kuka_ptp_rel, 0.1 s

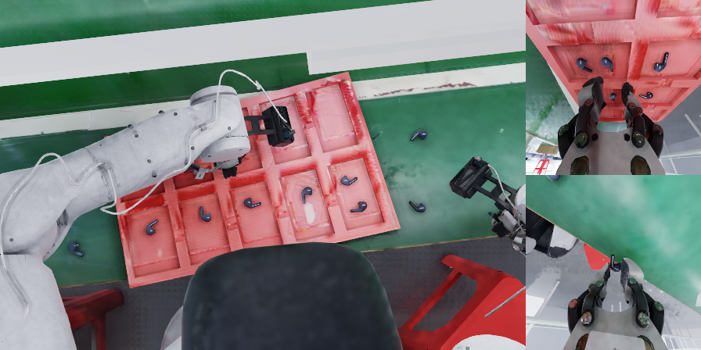R joints -21 10 -2 -117 -22 -16 61, 227 -452 59, -1 0 -100, 64 -76 0, 19. L joints 4 -74 12 -81 14 -15 -71, 397 38 63, -1 0 -100, -99 -12 1, 29. Camera 163 -2 1221, 16 -2 -99, -12 -99 0

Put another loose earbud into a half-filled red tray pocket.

R: PTP_REL {A1 -0.05, A2 -3.18, A3 0.08, A4 -2.80, A5 -1.07, A6 1.50, A7 1.96}
R: GRIP(11.7)
L: PTP_REL {A1 -0.63, A2 5.56, A3 1.39, A4 -5.54, A5 2.61, A6 -2.42, A7 1.54}
L: GRIP(38.6)
